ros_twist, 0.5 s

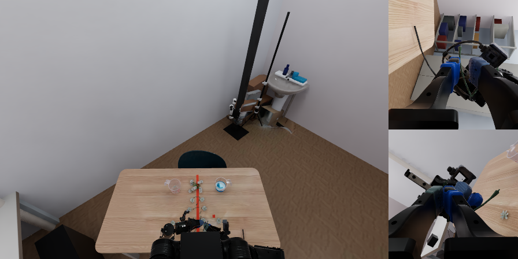R 153 -38 243, 59 79 15, 51 -22 -83, 2. L 173 -15 211, 20 -96 -19, 3 -19 98, 13. Camera -94 13 1249, 69 0 -72, -1 -100 -2

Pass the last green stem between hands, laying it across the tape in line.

right_twist: {linear: {x: -0.025, y: 0.013, z: -0.068}, angular: {x: -0.52, y: -0.24, z: 0.44}}
right_gripper: {position: 0.000}
left_twist: {linear: {x: 0.026, y: 0.113, z: -0.055}, angular: {x: 0.63, y: -0.23, z: -0.02}}
left_gripper: {position: 0.013}
